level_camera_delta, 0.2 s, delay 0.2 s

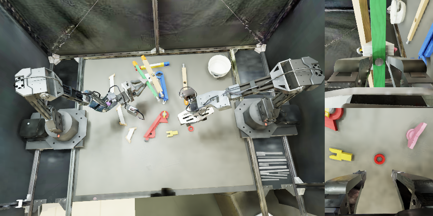R 131 927 267, -1 100 -2, 94 2 35, 41. L -88 870 446, 85 6 53, -5 100 -3, 20. Camera 1022, -1 94 34, 100 1 0

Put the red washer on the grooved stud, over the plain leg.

R503508496502500498501 L500500500500500500480
